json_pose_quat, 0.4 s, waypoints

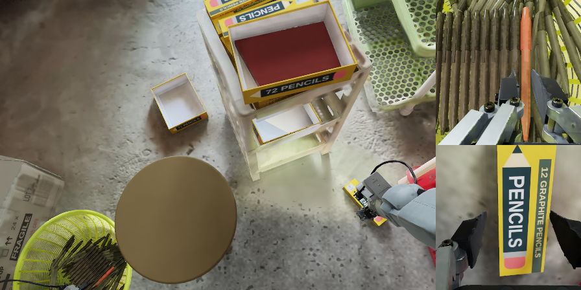R 487 -309 28, 16 -2 -99, 60 -79 12, 62. L 194 587 32, 44 -25 -86, -66 -74 -12, 15. Camera 301 3 1071, 35 17 -92, 6 -99 -16
{"right": {"position": [0.487, -0.309, 0.028], "rotation": [0.037, 0.943, 0.322, 0.075], "gripper": 0.062}, "left": {"position": [0.194, 0.587, 0.032], "rotation": [0.036, 0.896, -0.359, 0.258], "gripper": 0.015}}

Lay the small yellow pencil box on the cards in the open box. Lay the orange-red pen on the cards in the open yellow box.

{"right": {"position": [0.488, -0.311, 0.020], "rotation": [0.039, 0.944, 0.320, 0.074]}, "left": {"position": [0.195, 0.587, 0.027], "rotation": [0.036, 0.897, -0.355, 0.261], "gripper": 0.014}}
